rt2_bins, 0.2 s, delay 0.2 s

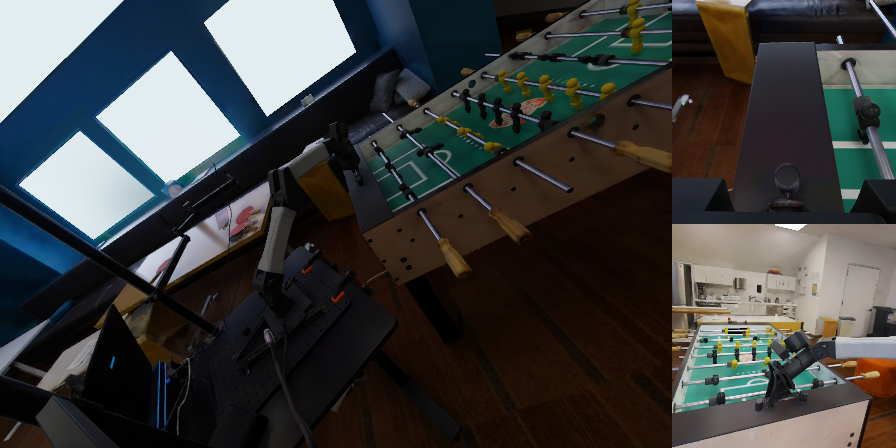R 594 259 148, 42 72 -56, 86 -52 -2, 29. Camera 87 -716 613, 24 82 -51, 68 -52 -52

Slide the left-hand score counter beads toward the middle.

0 118 114 128 128 126 129 255
